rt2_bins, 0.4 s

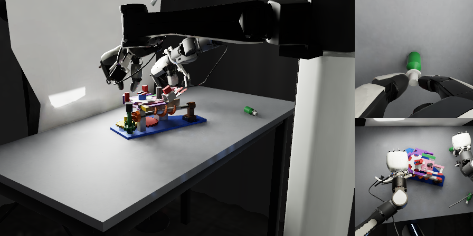R 621 -177 69, 0 -19 -98, 100 2 -1, 12, tips -13 -91 78, -13 -52 82, -23 -74 14, -41 -74 7, -58 -73 -5. L 500 156 161, 7 -34 -94, 98 21 0, 30, tips 11 -99 79, 13 -44 78, 18 -72 14, 35 -73 4, 53 -71 -3. Camera -527 1046 492, 64 -71 -31, -74 -67 0

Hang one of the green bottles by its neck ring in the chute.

0 127 128 145 128 129 127 255 128 128 128 128 128 128 128 128 128 128 128 128 128 128 128 129 128 128 128 128 129 156 128 128 128 128 128 128 128 128 128 128 128 128 128 128 128
